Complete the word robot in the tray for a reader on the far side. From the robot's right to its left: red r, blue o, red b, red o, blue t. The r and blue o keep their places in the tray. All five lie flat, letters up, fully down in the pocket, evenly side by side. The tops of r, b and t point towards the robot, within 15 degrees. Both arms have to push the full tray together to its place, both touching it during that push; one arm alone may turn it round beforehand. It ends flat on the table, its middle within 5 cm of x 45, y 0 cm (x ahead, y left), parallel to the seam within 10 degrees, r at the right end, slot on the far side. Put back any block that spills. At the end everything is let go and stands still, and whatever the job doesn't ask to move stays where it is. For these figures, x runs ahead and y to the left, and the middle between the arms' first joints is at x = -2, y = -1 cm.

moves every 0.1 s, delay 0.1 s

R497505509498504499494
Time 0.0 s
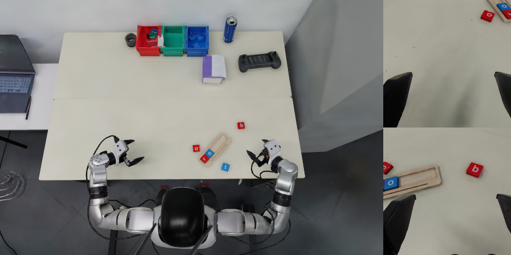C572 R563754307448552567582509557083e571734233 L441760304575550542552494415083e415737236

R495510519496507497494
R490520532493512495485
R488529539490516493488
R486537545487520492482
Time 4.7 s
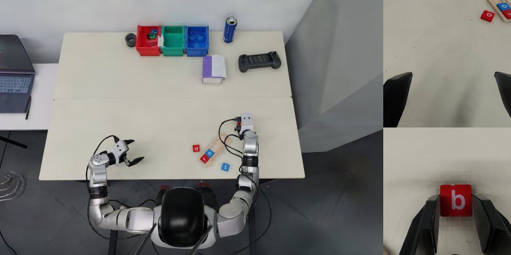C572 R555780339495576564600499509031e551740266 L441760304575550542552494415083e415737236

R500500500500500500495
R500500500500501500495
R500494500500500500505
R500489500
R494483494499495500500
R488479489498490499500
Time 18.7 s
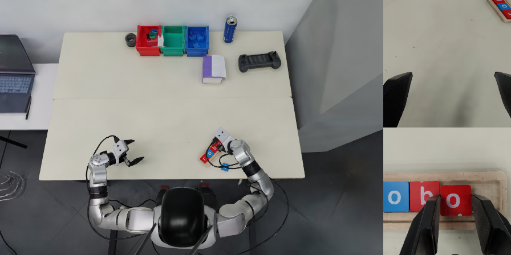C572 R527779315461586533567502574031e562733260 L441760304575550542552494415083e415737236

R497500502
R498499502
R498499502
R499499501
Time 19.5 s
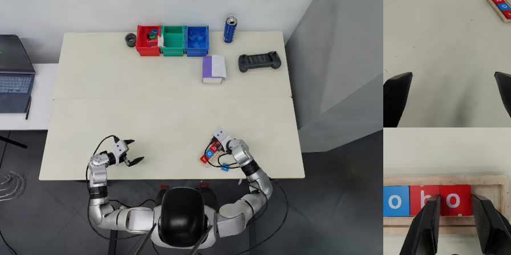C572 R526779316462586533567501574031e561733261 L441760304575550542552494415083e415737236

R500499501501500499509
hold
hold
hold
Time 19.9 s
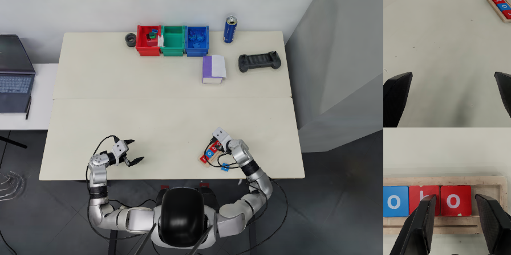C572 R526779316462586534567500574040e561733261 L441760304575550542552494415083e415737236

hold
R500495500
R499490500
R501488497500505501500
R503488494501511501500
R506490486502519502505
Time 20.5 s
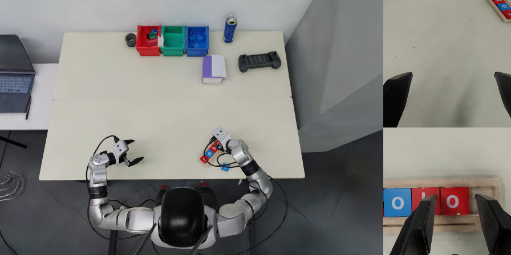C572 R526776316464586536570499572040e561734261 L441760304575550542552494415083e415737236

R507491479503523502505
R511491474504528502507
R515491473505530501505
R510493467504529504507
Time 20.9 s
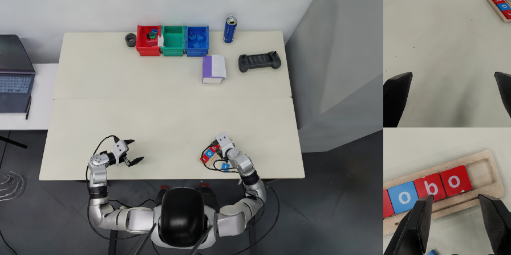C572 R530774309478584550589495546047e558743253 L441760304575550542552494415083e415737236

R506494467505529505505
R506495469506530505500e507509457
R506497470506530504500e503507457
R504500472505527504500
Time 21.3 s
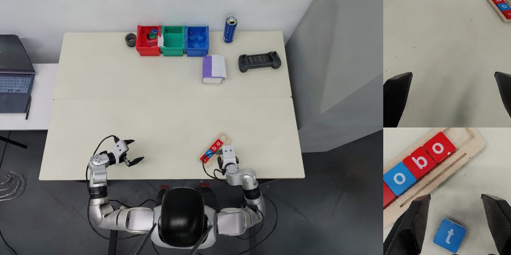C572 R534773298498580560599496509052e558749239 L441760304575550542552494415083e415737236

R503502475505525503500
R505504481503520501500
R504505485502515501500e490504478
R502506490501509500500e496501485
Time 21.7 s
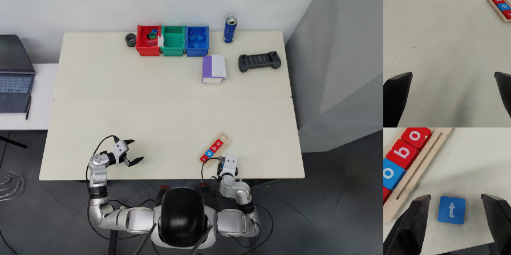C572 R536774291514576563598499479052e553753228 L441760304575550542552494415083e415737236

R499506492500505501500
R496505495
R495505494
R494505494
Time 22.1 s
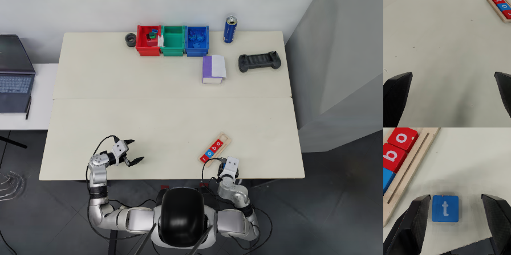C572 R538774290520575563596499472052e552753225 L441760304575550542552494415083e415737236

R494505494
R494504494
R495504495
R496503496
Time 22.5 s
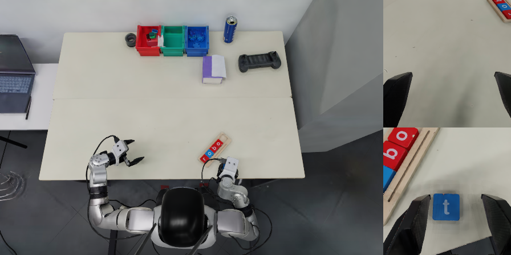C572 R538775289520575563596499472052e552753225 L441760304575550542552494415083e415737236

R497502497
R498502498
hold
hold
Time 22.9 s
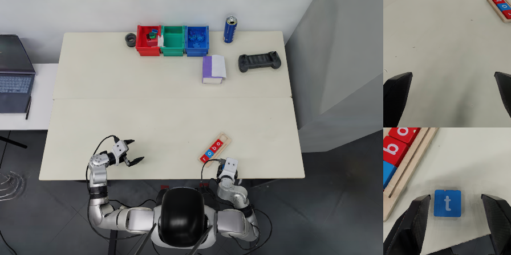C572 R537775289518576562596499473052e552753224 L441760304575550542552494415083e415737236

hold
hold
R496503500500502500495
R493505500500504500495
R496504501500504498500
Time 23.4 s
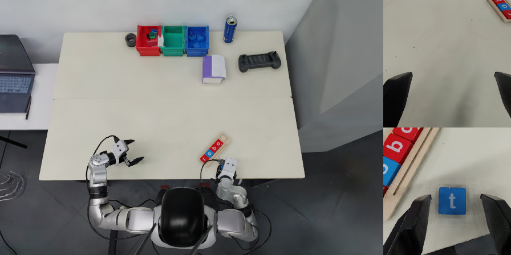C572 R534776288517577562596501471048e551754224 L441760304575550542552494415083e415737236

R500505502500502498500
R502506501
R502508501
R502507501
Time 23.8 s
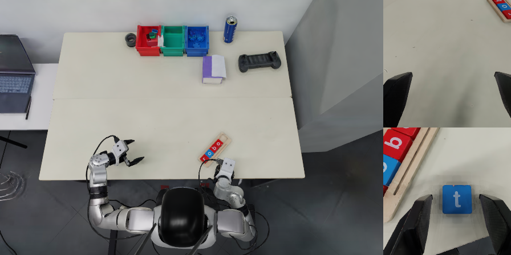C572 R534778289519577561595500470048e549755224 L441760304575550542552494415083e415737236

R502506501501501499495
R501505501501501499495
R501503501
hold
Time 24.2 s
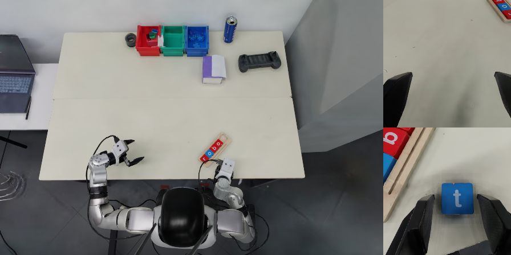C572 R534780289520576562595500469044e548755223 L441760304575550542552494415083e415737236

hold
hold
hold
hold
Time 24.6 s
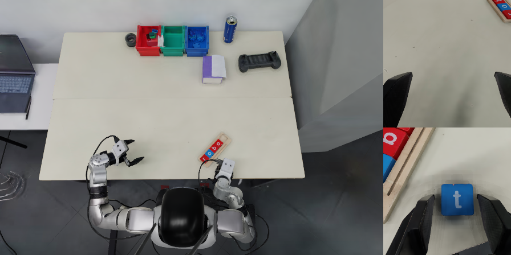C572 R535780289520576562595500469044e548755223 L441760304575550542552494415083e415737236

hold
R500500500500500500482
R500500500500500500482
R500500500500500500490
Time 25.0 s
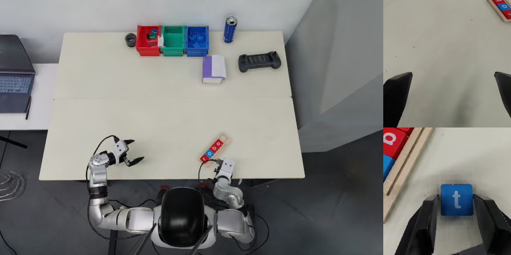C572 R535780289521576562595499469033e548755223 L441760304575550542552494415083e415737236

R500500500500500500495
R500500500500500500495
R500500500500500500495
R500494500500500500505
R500489500
R499485503499494500500
